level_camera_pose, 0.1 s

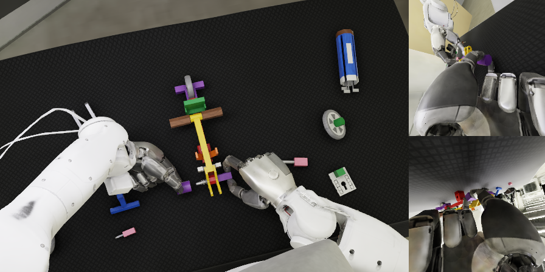R 55 896 143, -56 81 18, 15 31 -94, 11, tips -39 -87 192, -38 -107 194, -20 -77 100, 0 -78 94, 18 -84 82. L -57 899 114, 68 32 -66, -17 94 29, 21, tips -42 82 192, -42 112 193, -22 77 101, -3 78 96, 16 84 85. Camera 940, 0 97 26, 100 0 0
R514724286444581518515531406011t500500500i500500500m500500500r500500500l500500500 L486725278568532434483594529021t500500500i500500500m500500500r500500500l500500500

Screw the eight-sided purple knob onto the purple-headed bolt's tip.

R514724286444581518515531406000i500501500 L487724279568532434483595528000
